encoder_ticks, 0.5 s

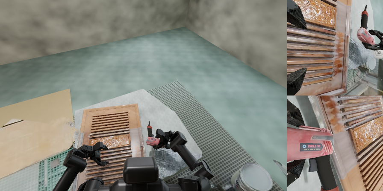R joints -27 -36 35 -95 1 37 60, 475 -116 143, 14 60 -78, 97 -25 -1, 74. L joints 22 54 17 -132 6 36 -73, 322 245 252, 14 -61 -78, -98 -21 0, 95. Camera -106 -18 1414, 68 -1 -73, -2 -100 0
1739,1644,2451,967,2055,2467,2733,74,2304,2659,2239,541,2121,2453,1214,95

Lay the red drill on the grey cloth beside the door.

1735,1656,2437,1126,2055,2350,2713,33,2304,2659,2239,541,2121,2453,1214,94
